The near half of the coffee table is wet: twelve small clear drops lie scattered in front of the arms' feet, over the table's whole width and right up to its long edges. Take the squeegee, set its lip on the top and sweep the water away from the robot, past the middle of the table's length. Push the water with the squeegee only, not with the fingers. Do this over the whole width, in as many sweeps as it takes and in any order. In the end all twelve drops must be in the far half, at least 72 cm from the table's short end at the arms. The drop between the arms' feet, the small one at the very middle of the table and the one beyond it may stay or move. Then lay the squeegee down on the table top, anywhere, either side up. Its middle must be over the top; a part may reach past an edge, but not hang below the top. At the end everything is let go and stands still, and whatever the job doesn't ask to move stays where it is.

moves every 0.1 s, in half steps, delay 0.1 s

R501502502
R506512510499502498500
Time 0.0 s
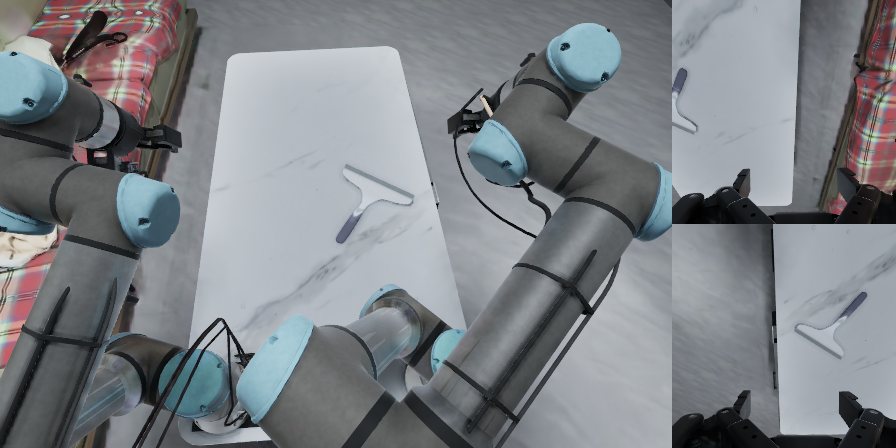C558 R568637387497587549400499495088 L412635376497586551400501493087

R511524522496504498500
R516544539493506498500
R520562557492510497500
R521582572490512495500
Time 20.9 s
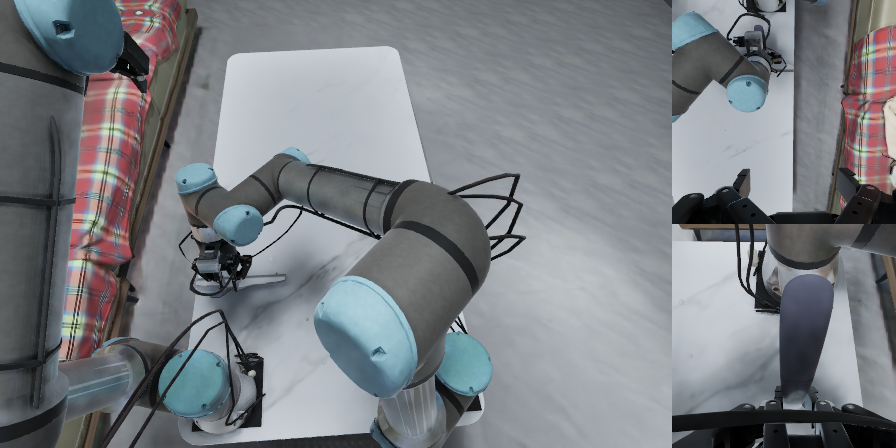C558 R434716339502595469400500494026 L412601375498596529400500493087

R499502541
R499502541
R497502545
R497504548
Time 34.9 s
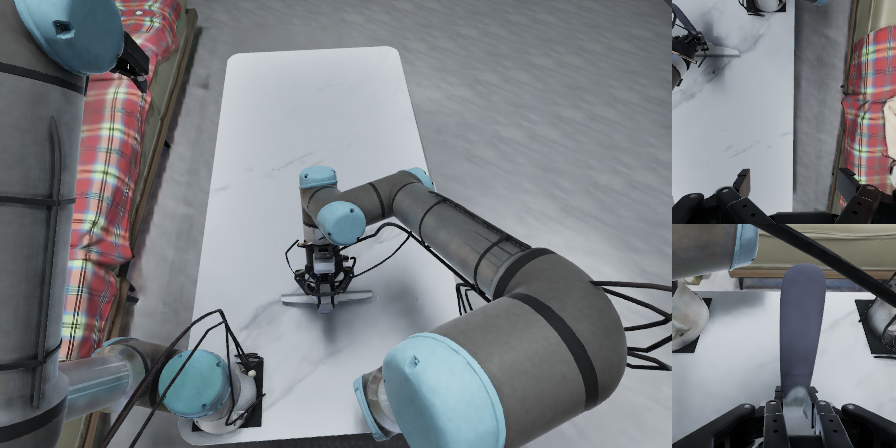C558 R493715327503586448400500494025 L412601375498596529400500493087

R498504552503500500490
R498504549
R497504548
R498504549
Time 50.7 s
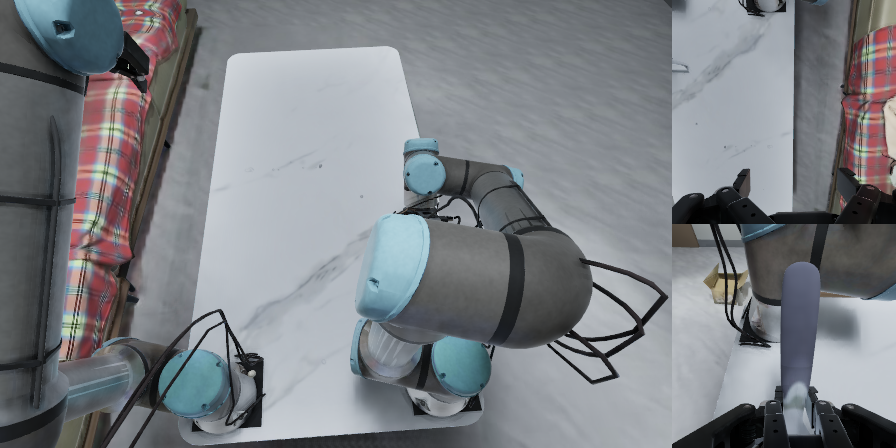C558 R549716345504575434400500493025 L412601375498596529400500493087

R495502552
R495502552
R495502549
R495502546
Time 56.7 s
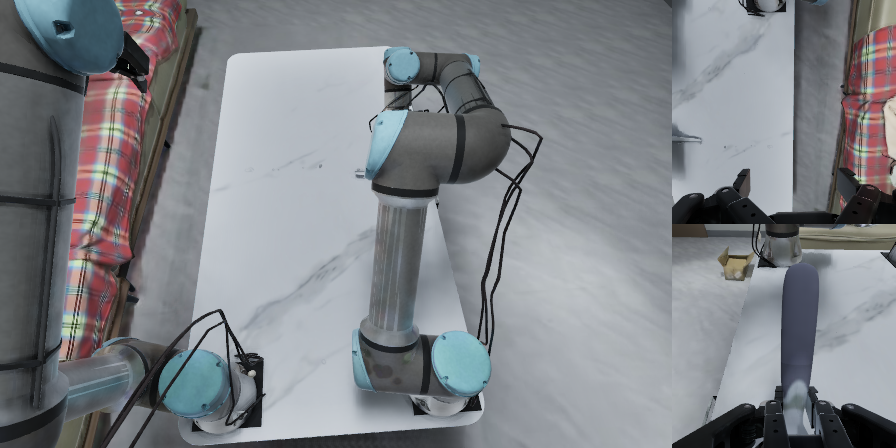C558 R544717428504575434400500493025 L412601375498596529400500493087

R496504520
R496504517
R496504517
R496504514
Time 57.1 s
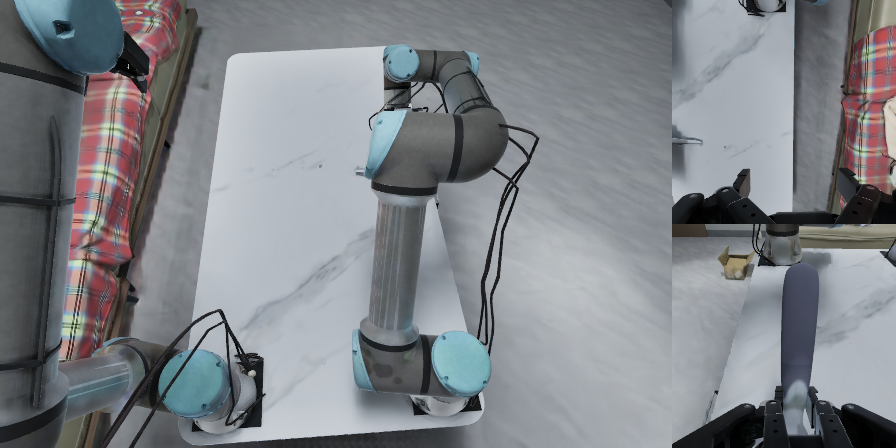C558 R544717430504575434400500493025 L412601375498596529400500493087

R496504514
R496502511
R496502511
R496502511
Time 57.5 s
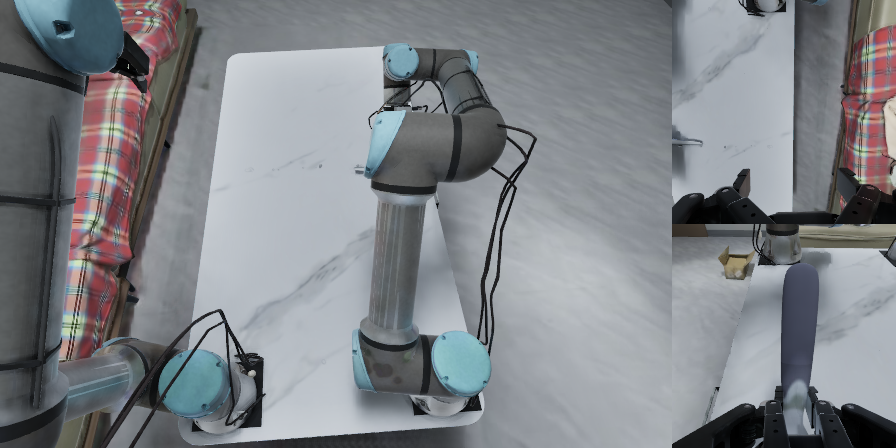C558 R544717432504575434400500493025 L412601375498596529400500493087

R495504510
R497504508
R497504508
R497504508
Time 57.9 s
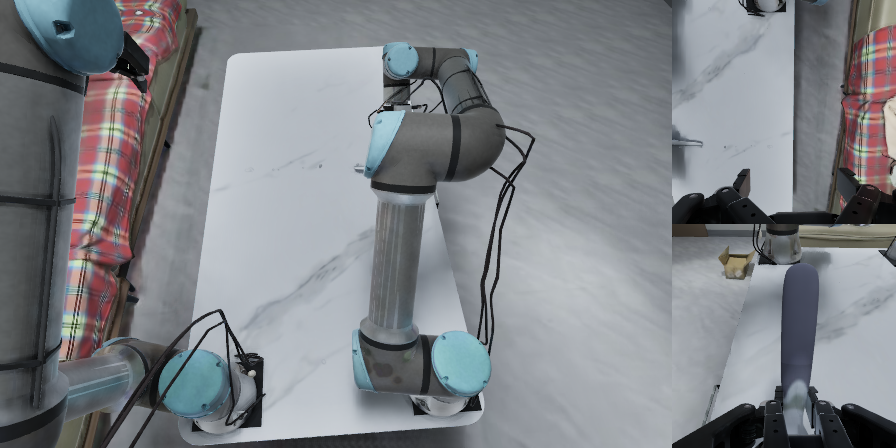C558 R544717433504575434400500493025 L412601375498596529400500493087

R497504508
R495504510
R495504510
R497504508
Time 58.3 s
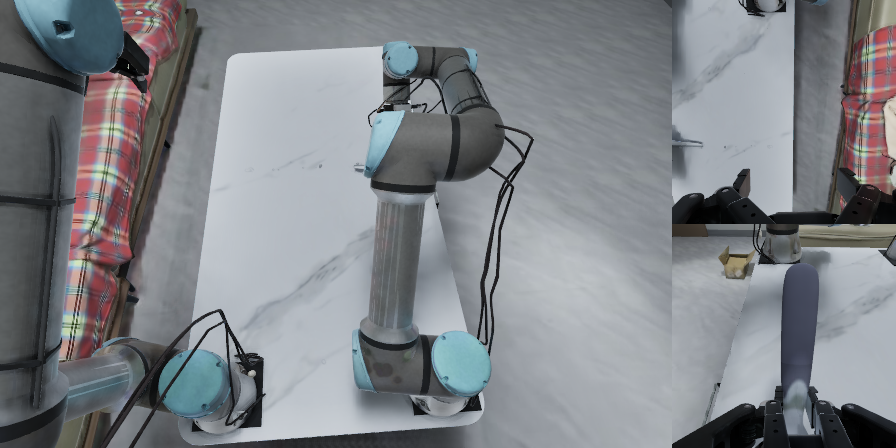C558 R544717434504575434400500493025 L412601375498596529400500493087

R498504507
R497504505
R497504503
R497504503
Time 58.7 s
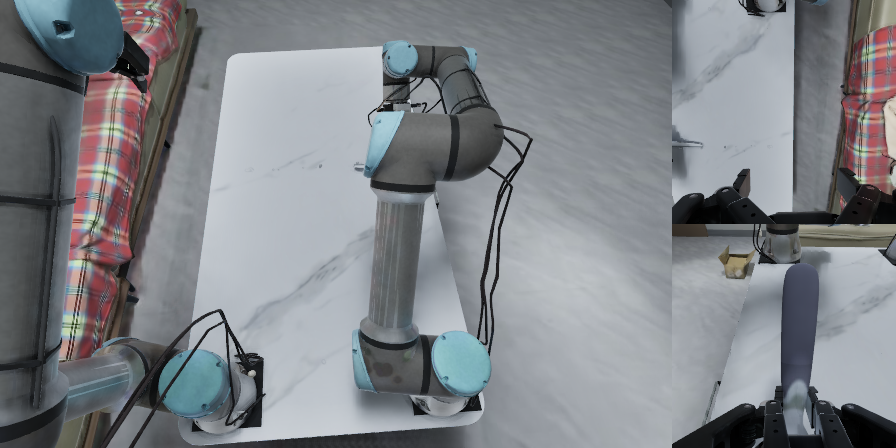C558 R544717435504575434400500493025 L412601375498596529400500493087

R497504500
R497502500
R497502500
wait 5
R502504490511500501490
R503508479523500502490
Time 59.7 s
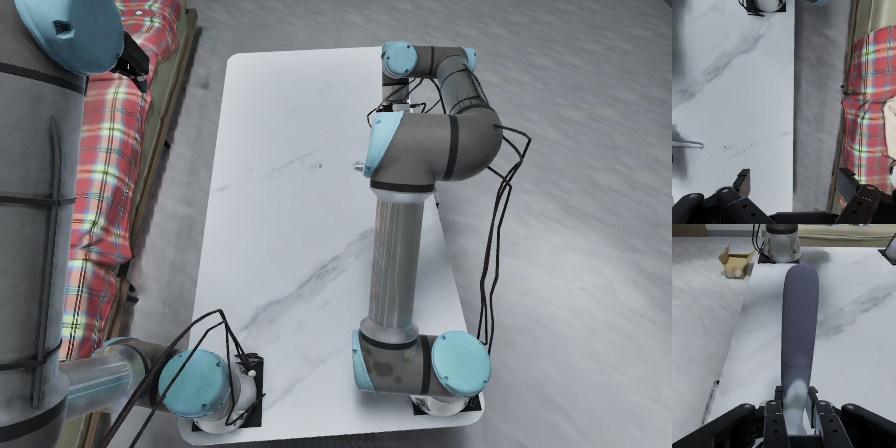C558 R543718435504575434400500493025 L412601375498596529400500493087

R503512470531500502490
R504516465537500503490
R504520465540500503490
R504524465540500503490
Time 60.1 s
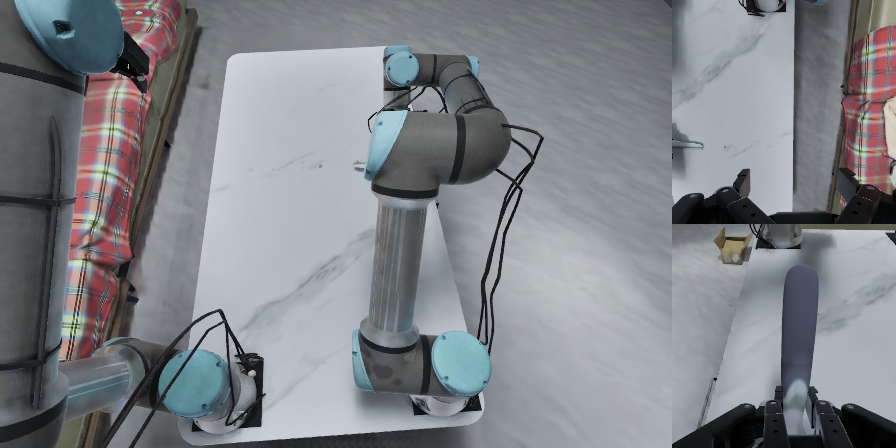C558 R543720432504582443400500493025 L412601375498596529400500493087

R503522470533500501490
R503524470533500501490
R503526473534500502490
R505530472537500503490
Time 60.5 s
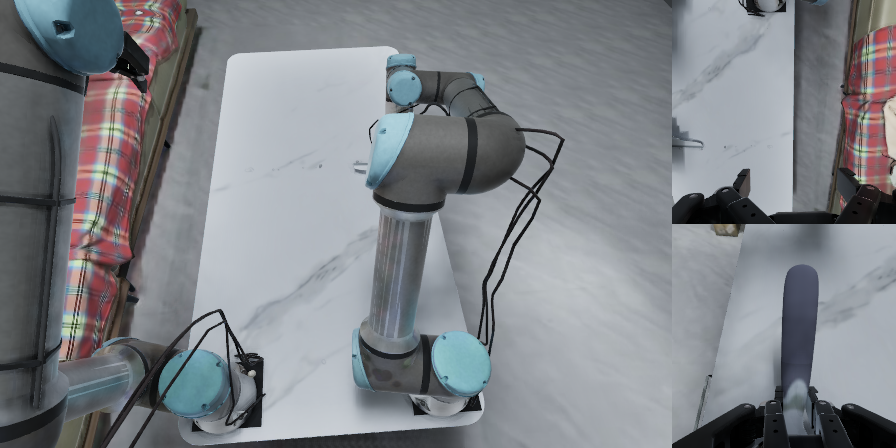C558 R543723428503589455400500493025 L412601375498596529400500493087

R503524476531500502490
R503526476533500501490
R503524476534500502490
R504526478534500502490
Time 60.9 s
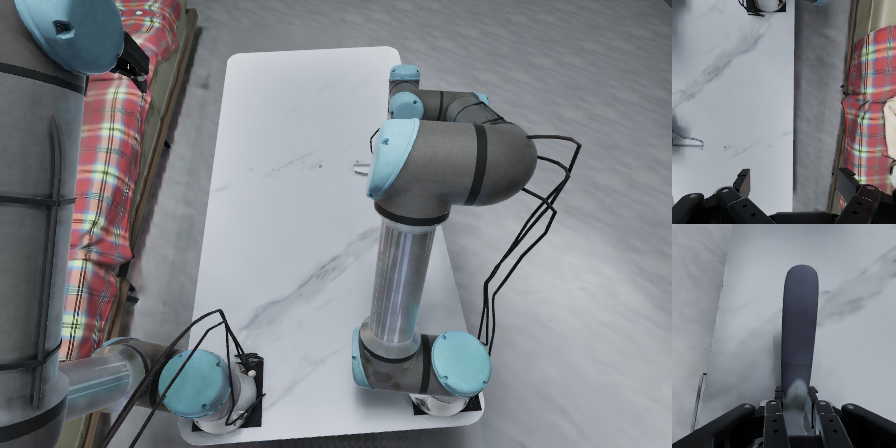C558 R544727425502595468400500493025 L412601375498596529400500493087

R503522482531500502490
R503520482531500502490
R502518485531500502490
R502518485531500502490
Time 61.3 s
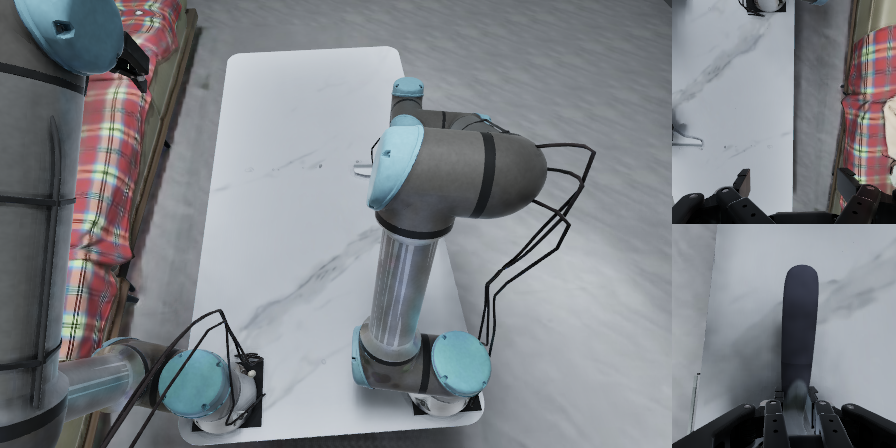C558 R544730423501598481400500493025 L412601375498596529400500493087

R502516485531500502490
R504512489523500502490
R502510490523500502490
R502510490523502502490
